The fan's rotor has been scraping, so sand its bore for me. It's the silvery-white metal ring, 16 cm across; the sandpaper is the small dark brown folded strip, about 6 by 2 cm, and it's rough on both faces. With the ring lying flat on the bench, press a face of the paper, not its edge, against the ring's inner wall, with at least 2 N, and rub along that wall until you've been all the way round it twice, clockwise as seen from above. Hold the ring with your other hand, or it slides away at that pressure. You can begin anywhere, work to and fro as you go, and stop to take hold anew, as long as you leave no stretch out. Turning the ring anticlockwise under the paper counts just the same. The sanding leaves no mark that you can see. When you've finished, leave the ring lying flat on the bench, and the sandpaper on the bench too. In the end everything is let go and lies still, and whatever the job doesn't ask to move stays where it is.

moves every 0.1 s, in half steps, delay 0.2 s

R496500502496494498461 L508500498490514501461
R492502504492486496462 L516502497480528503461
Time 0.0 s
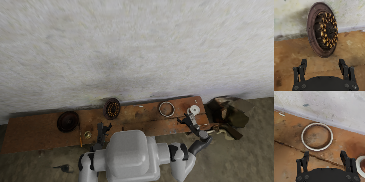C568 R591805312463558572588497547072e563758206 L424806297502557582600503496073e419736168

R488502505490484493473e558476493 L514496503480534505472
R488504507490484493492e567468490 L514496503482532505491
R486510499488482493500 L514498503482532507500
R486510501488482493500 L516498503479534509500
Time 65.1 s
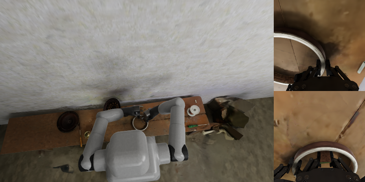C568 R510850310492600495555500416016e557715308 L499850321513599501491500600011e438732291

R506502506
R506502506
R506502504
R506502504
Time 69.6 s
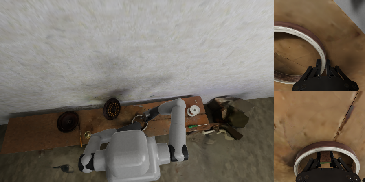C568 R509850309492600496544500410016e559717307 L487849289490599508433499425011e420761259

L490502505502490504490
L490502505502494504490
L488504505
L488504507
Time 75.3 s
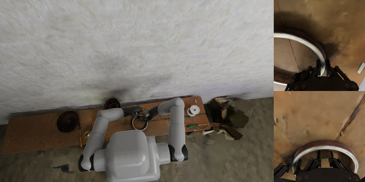C568 R509850309492600495553500415016e557716308 L499850322513599502493499600011e439730292

R510500507
R512500507 Le494514494
R512500507 L500500498498500502491e492518492
R510502505
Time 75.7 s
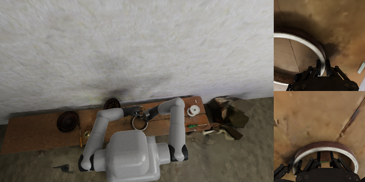C568 R510850310492600495553500415016e557716308 L499850322513599502494499600011e439730292

R510502505
R508502506
R508502506
R508502504
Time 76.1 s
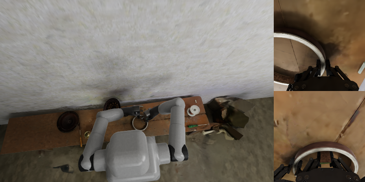C568 R510850310491599495553500415016e558716308 L499850321513599501493500600011e438731291

R508502504
R508500504
R508500504
R506500504
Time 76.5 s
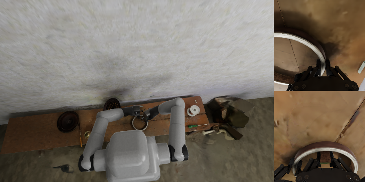C568 R510850310491599495553500415016e558716308 L499850322513599501493500600011e437732291

R506502504
R506502504
R504500502 L486500499502484500490
L474500497504466502491
R502500500 L466502494502460502490
R502502498500502498490 L466502494500460500490
R500502498 L464502494500458500490
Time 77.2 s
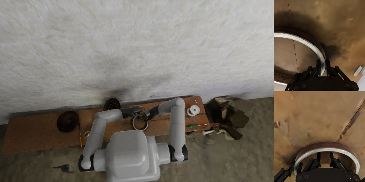C568 R510850311492600495553501415016e558716308 L496850321512599505475498597011e432735289

L462502492500458502490
R502502496500504500490 L467502486500458502490
R502502496 L469502484500458500490
R502502494 L471504484500460500490
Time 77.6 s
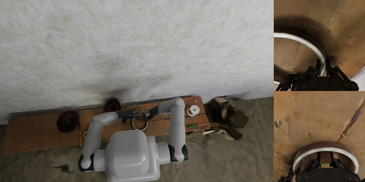C568 R510850311492600496552501415016e558716308 L490849319510599509448498585011e424741284

R500502494498504498490 L469504484500460502490
R500500496 L469502484500458502491
L471504482500458502490e476524467
L473504482502458500491e478520471
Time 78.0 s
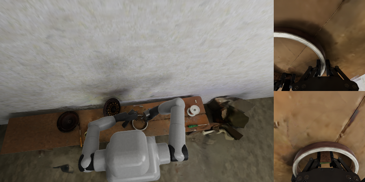C568 R510850310492600496550500414016e558716308 L486849315507599511426498567011e418749276

R500500498500504500490 L473502484504460502491
R498500498 L473502482502458502491
L477502481500458502491
L477502481502458502491
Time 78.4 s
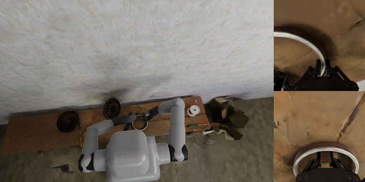C568 R509850310492600496549500413016e558716308 L483850311504599512409499542011e415754269

R500500500500504500490 L481502479502458502491
R498502498 L481502479502458502491
L481502481502458502491
L483502479500458502491
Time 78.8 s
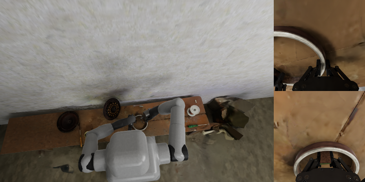C568 R509850310492600496548500412016e558716307 L481850306501599513401499515011e414758262

R498500500500504500490 L485502477500458502491
L487502477502458504491e503508482
L489502479502456504491e505506488
L493500482502458504491
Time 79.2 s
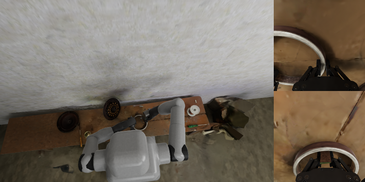C568 R509850310492600496547500412016e558717307 L481850300498599513401500485011e415761256

R500500498500504500490 L495500480500458504491
L497502480500458502490
L497502482502458502490
L492502492502474504490e497492520
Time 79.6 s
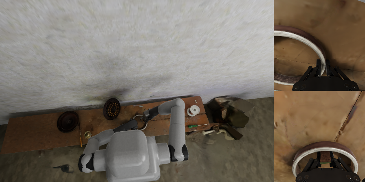C568 R509850310492600496545500411016e558717307 L482850295494599511409499458011e417763254

L490500497502480506490
L492500498502474504490
R502500498500502500490 L494502496502474504490
L490502499500484504490
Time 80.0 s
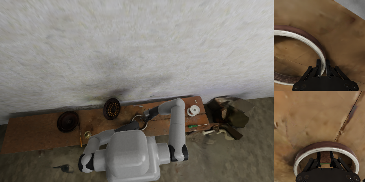C568 R509850310492600496545500411016e558717307 L484850292492599510419500441011e418762255

L490502501500486504490
L490502501502482504490e501492520
L492502500502482504490e503492520
L492502502502482504490
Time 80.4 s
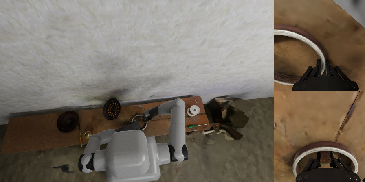C568 R509850310492600496545500411016e559717307 L485850291491599509426500432011e419762257

R500500502500502500490 L492502500500482504490
L490502501500488504490
L488502505500494504490e499494512
L486502505502496504490e497494512
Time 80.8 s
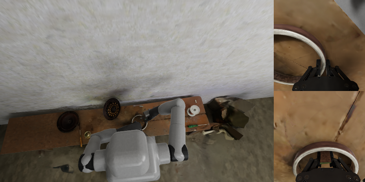C568 R509850310492600496544500410016e559717307 L486849290490599508432499426011e420761259

L486502507
L486504507
L486502507
L486502507
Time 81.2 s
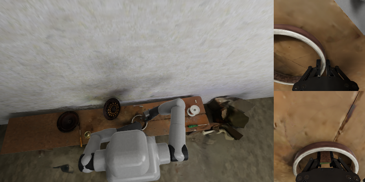C568 R509850310492600496544500410016e559717307 L486850290490599508433499426011e420761260

L486502507
R498500498 L486502507500496502524
R494500496 L486504507502496500524
R492500496 L488504505502498500520
R490498497 L500500502500500500505e497486526
R488498497 L498498506500516500500e488476539
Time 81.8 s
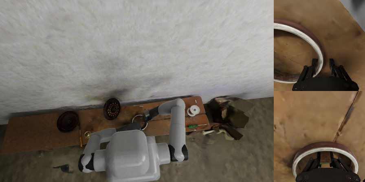C568 R510850309493600496544500410016e559717307 L484850291489599509434499425031e419760260

R488498497500496502490 L487498523504534500500
R488498499 L483500519500538500500
R488498499 L483500517498538500500
R492498502 L489500517498538498500e482464543
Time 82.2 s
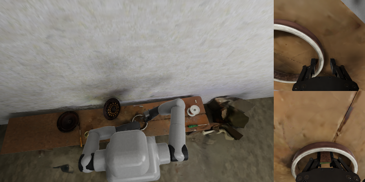C568 R509851309493600496544499410016e558718307 L482850293490599511421499438034e417756266

R492498502500496502490 L489500517500538498500e483460545
R494498504 L489498525502538500500
R498498504500496500490 L491500522500538500500
L493502522498538500500
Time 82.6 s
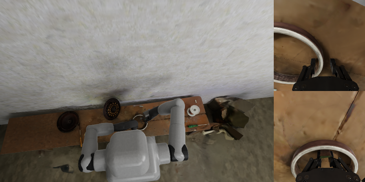C568 R508850309492600496546500411016e558717307 L481850297495599513407500463034e414751272

R500500502500496500490 L489502523500536500500
R500500502500494500490 L493500526500536500500e498466534
L493502524498538500500e502464534
L496500528500538500500
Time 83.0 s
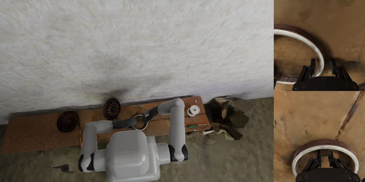C568 R508850309492600496548500412016e557717307 L480850301499599514401500490034e413746277

R500500500500496500490 L498500528500536500500
L503500524498536500500
L503500524500538500500
L505502524500538500500
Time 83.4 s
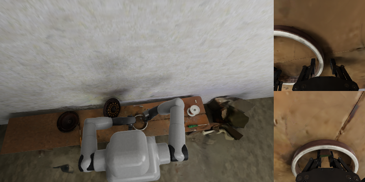C568 R508850309493600496549500413016e557717308 L480850307502599514402500518034e414741282

L505502522498536500500
L509500523498536500500
L509500523498536500500
L511500521498536500500
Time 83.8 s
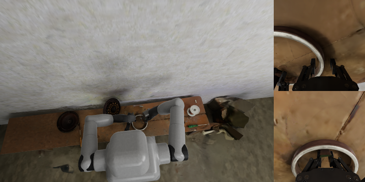C568 R508850309493600496549500413016e557717308 L482850312506599513411499545034e417737286

L511500521500536500500
L515500517498538500500e521490511
L515500515498538500500e522492509
L519500515498534498500
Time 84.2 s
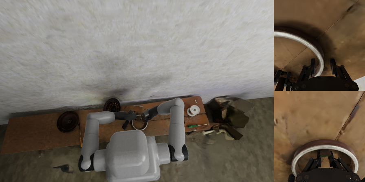C568 R508850309493600496550500413016e557717308 L485850317509599511427499569034e422733289

L519500513498536500500
L517500513498536502500
L517500511498536500500
L518500509498536500500e530492506
